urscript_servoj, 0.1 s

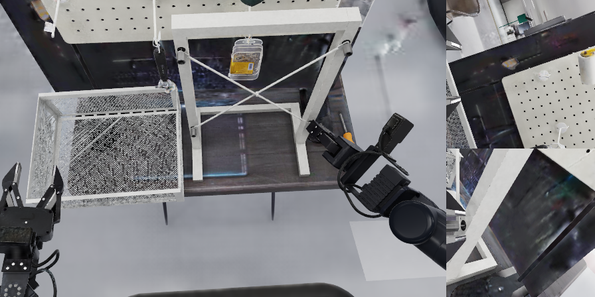R joints -16 -52 51 -91 -101 -8 -2, 521 -227 149, 83 40 -39, 1 -71 -71, 22. L joints 35 66 -16 -121 23 -16 47, 390 327 280, 100 2 -1, 1 -94 -34, 54. Camera 137 0 925, 41 -1 -91, -3 -100 0
servoj([-0.2826, -0.8996, 0.8981, -1.5835, -1.7602, -0.1375, -0.0401]) # right
rq_move(203) # right
servoj([0.6127, 1.1497, -0.2772, -2.1055, 0.3993, -0.2747, 0.8142]) # left
rq_move(126) # left

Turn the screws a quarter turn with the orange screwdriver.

servoj([-0.2336, -0.9360, 0.8982, -1.6456, -1.7558, -0.1780, -0.0497]) # right
rq_move(195) # right
rq_move(124) # left
